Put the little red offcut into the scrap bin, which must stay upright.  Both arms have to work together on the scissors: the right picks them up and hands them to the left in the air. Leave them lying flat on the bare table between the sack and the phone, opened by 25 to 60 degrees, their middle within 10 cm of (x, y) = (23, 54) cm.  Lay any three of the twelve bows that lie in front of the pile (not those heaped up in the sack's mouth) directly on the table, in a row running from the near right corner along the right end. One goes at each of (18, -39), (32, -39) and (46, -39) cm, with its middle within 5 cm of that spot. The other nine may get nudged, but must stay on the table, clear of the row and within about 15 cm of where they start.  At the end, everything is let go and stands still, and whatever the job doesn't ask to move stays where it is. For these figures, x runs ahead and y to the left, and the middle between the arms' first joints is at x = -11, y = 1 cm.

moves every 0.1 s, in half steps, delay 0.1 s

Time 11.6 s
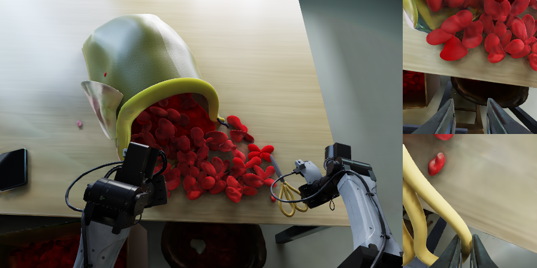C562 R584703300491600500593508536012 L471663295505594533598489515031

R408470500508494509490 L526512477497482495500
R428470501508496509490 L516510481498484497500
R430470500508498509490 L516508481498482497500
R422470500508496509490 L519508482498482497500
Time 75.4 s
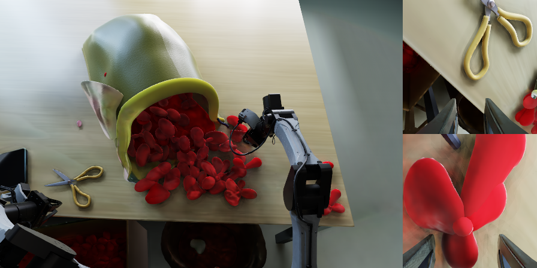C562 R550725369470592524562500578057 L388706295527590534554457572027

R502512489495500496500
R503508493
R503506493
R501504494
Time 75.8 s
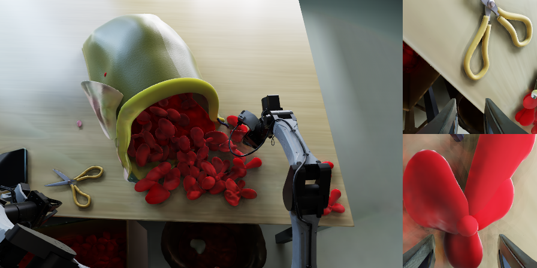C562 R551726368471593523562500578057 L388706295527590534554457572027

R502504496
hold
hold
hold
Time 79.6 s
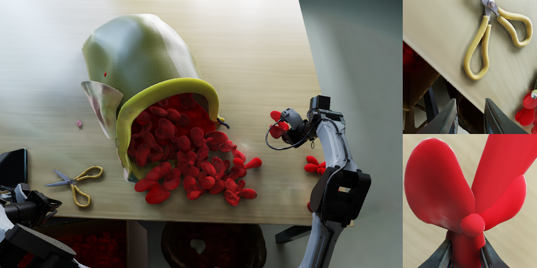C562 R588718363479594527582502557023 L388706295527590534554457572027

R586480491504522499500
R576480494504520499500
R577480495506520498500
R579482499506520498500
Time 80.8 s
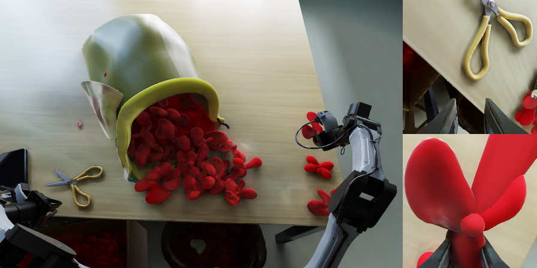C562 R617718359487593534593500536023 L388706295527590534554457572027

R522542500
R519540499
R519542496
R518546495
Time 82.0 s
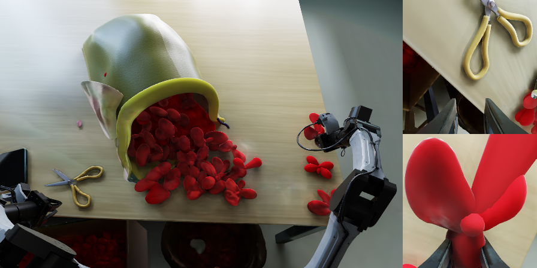C562 R620723361488593535594499534023 L388706295527590534554457572027

R504522492
R502508496
hold
hold
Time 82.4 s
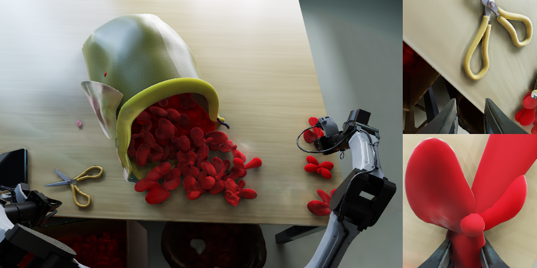C562 R621727359487594533594501534023 L388706295527590534554457572027

hold
R501496502
hold
R501496502
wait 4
R499496503501500502530
R501496502501500502530
R501496502502500499516
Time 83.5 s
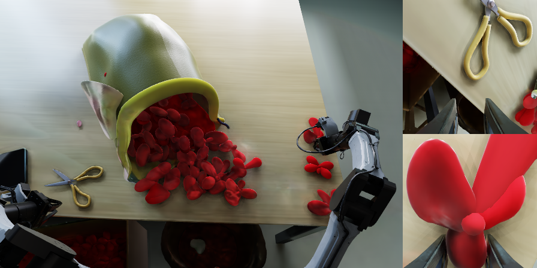C562 R621727359488594533594501534051 L388706295527590534554457572027

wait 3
R504462488
R507428475
R507390464
R507352468508498497500
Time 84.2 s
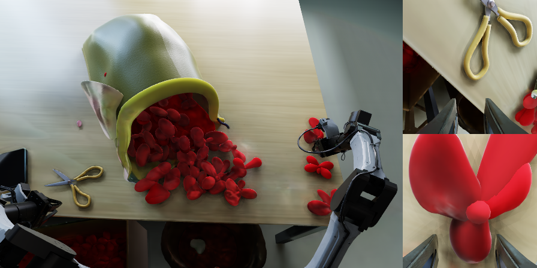C562 R621725354485595528594505532052 L388706295527590534554457572027

R499326474514498495500
R492320478517496493500
R493364493517496493500
R498410504515496494500
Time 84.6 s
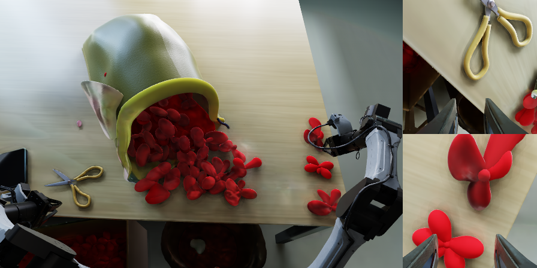C562 R620703349487595530595503533052 L388706295527590534554457572027

R498452504510498498500
R497470502506498498500
R496472501
R494472499
R497470502506498498500
R497472502506498498500
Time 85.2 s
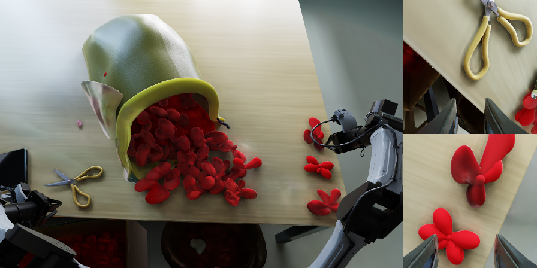C562 R621700349488594532594501533052 L388706295527590534554457572027

R498476504506498498500
R498484504
R498492504
R498500501
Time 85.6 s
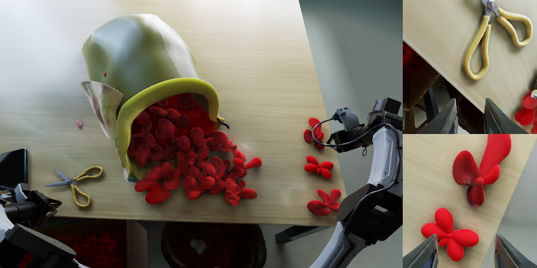C562 R620697349488593534594500534052 L388706295527590534554457572027

hold
R498504501
R498506501
R498504501
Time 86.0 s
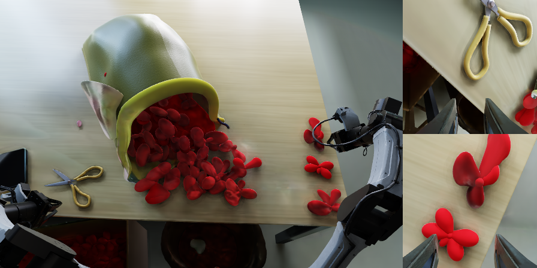C562 R620697350488593534594500534052 L388706295527590534554457572027

R498504501
R498504501
R498504501
R500504500
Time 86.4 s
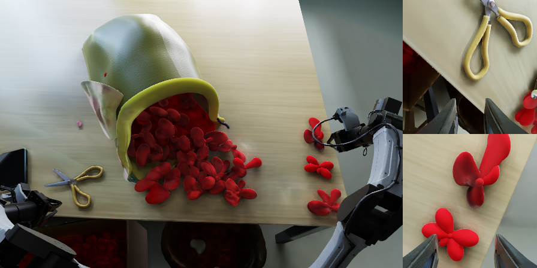C562 R620697350488593534594500534052 L388706295527590534554457572027

R500504500
R500504500
R500504500
R500504500
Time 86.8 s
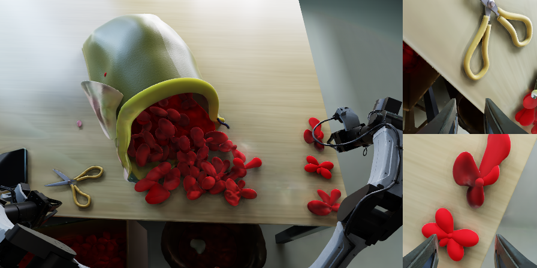C562 R620697350488593534594500534052 L388706295527590534554457572027

R500504500
R500504500
R500504500
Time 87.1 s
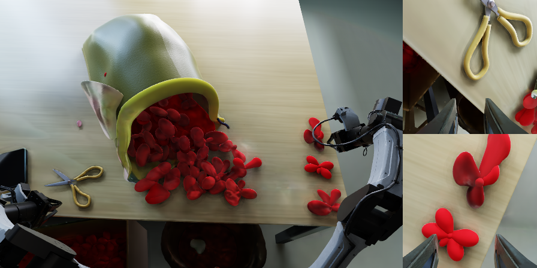C562 R620697350488593534594500534052 L388706295527590534554457572027

R500504500
R500504500
hold
R502504499
done
